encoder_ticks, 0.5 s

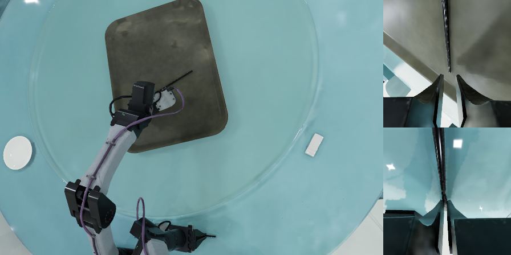R joints 68 107 60 -59 4 -22, 100 -50 -16, -4 -30 -95, 100 0 -4, 5. L joints -14 136 113 -40 -24 54, 543 193 33, 49 29 -82, -73 -37 -57, 17. Camera 304 -209 909, 17 22 -96, 4 -98 -21
2826,3268,2725,1371,2099,1803,5,1891,3592,3329,1588,1778,2666,17

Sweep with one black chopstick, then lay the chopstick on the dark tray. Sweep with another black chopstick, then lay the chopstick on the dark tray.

2857,3231,2705,1383,2105,1839,0,1878,3548,3351,1558,1743,2663,18
